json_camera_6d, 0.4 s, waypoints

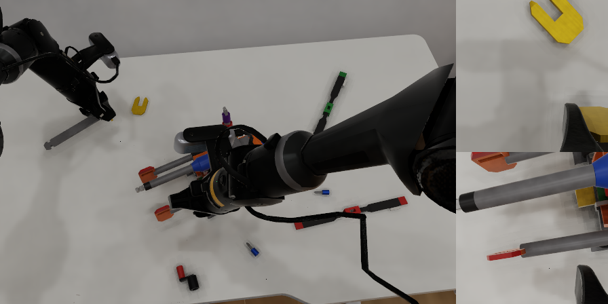R -35 79 663, -29 24 93, 94 -12 33, 20. L -248 -87 814, 30 39 87, 60 63 -49, 30. Camera 718, 0 -51 -86
{"right": {"position": [-0.035, 0.079, 0.663], "rotation": [-0.193, -0.962, 0.191, 0.937, -0.123, 0.327], "gripper": 0.020}, "left": {"position": [-0.248, -0.087, 0.814], "rotation": [0.742, -0.669, 0.043, 0.598, 0.631, -0.494], "gripper": 0.030}}

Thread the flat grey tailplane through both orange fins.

{"right": {"position": [-0.058, 0.110, 0.661], "rotation": [0.089, -0.933, 0.349, 0.896, 0.228, 0.380], "gripper": 0.019}, "left": {"position": [-0.244, -0.085, 0.815], "rotation": [0.507, -0.823, 0.256, 0.841, 0.408, -0.356], "gripper": 0.019}}
